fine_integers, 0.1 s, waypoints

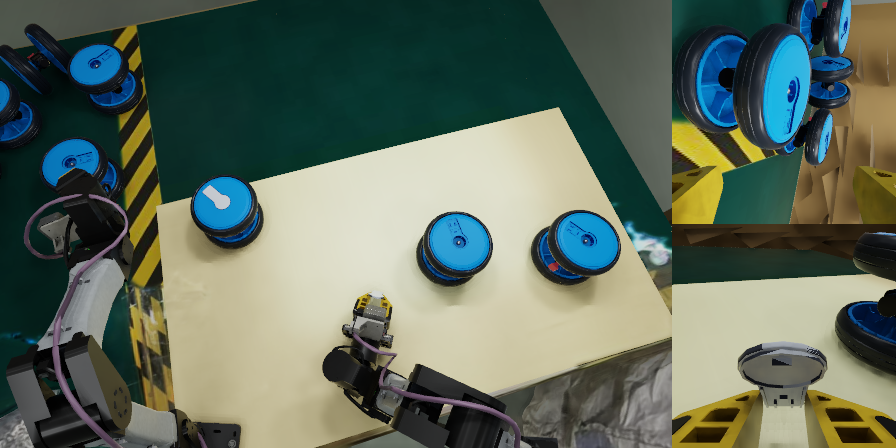R 291 -50 43, 97 -21 -11, -20 -97 10, 21. L 452 537 171, 64 63 -44, 32 30 90, 67. Camera 109 26 956, 35 2 -93, 5 -100 0
29075,-5003,4319,21892,-1196,19449,2150,45169,53746,17083,9213,21826,13669,6724

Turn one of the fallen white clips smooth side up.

28759,-4540,4193,21901,-2094,20259,1650,45230,53689,17123,9258,21832,13653,6858
